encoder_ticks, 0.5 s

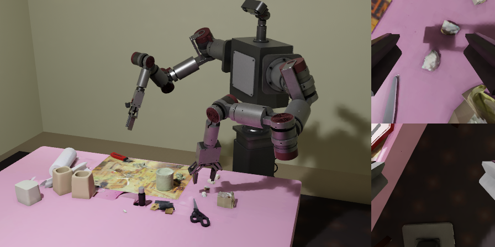R joints 148 -67 -101 -83 34 112 38, 508 -275 95, 37 14 -92, -12 -97 -20, 82. L joints 23 33 -15 -108 -92 66 32, 340 298 61, -5 -38 -92, -100 8 2, 59. Camera 946 1736 869, -33 -88 -34, -94 35 0
3733,1287,894,1099,2432,3319,2479,82,2312,2419,1881,814,1003,2801,2413,59

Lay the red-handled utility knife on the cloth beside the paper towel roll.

3821,1032,806,1347,2122,3215,2641,82,2314,2420,1883,814,1006,2801,2415,60
